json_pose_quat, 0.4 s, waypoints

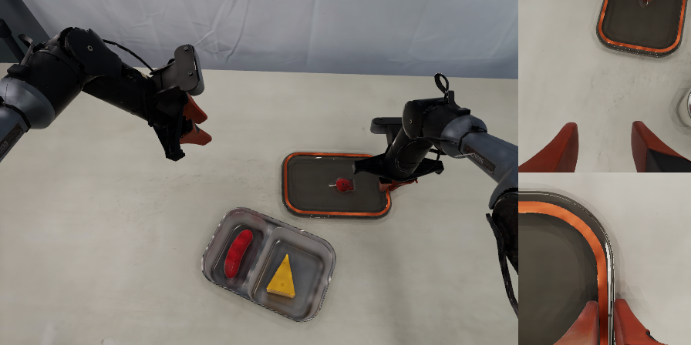R 416 -248 16, 1 -4 -100, 2 -100 4, 11. L 415 117 186, 20 -53 -83, -96 -27 -6, 37. Camera 64 2 648, 50 2 -86, 5 -100 0
{"right": {"position": [0.416, -0.248, 0.016], "rotation": [0.018, 1.000, 0.011, 0.005], "gripper": 0.011}, "left": {"position": [0.415, 0.117, 0.186], "rotation": [0.154, 0.754, -0.586, 0.252], "gripper": 0.037}}

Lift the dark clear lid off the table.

{"right": {"position": [0.414, -0.247, 0.050], "rotation": [0.017, 1.000, 0.007, 0.003], "gripper": 0.000}, "left": {"gripper": 0.038}}
